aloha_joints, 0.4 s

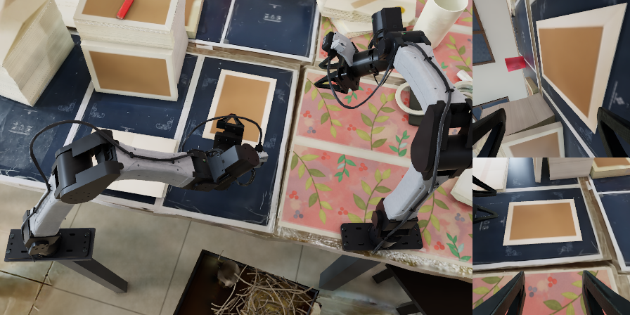R joints 4 98 81 -52 -46 -61, 367 -272 190, 21 73 -65, 96 -28 -1, 58. L joints -75 126 82 -3 -55 53, 267 -40 80, 89 -16 -42, -40 14 -91, 94. Camera -256 -29 1026, 43 -2 -90, -3 -100 1
[-1.303, 2.199, 1.437, -0.056, -0.964, 0.920, 0.96, 0.065, 1.702, 1.417, -0.915, -0.801, -1.062, 0.59]

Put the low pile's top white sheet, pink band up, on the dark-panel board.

[-1.314, 2.135, 1.456, -0.099, -0.966, 0.904, 0.97, 0.065, 1.702, 1.417, -0.915, -0.801, -1.062, 0.60]
